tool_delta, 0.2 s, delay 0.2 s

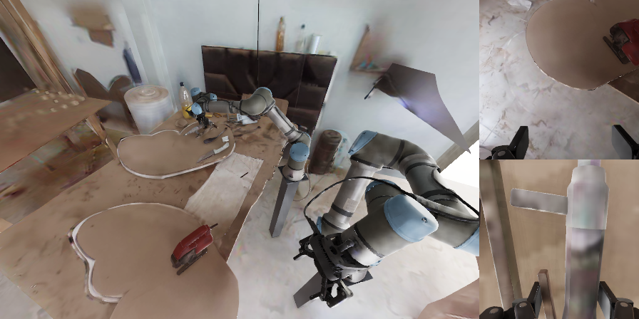R -302 892 1316, 3 100 4, -76 0 65, 62. L 174 575 134, -48 87 -11, -23 0 97, 88. Camera 1005, 0 70 72, 100 0 0

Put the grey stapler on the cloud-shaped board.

R501499507500500500460 L500500500
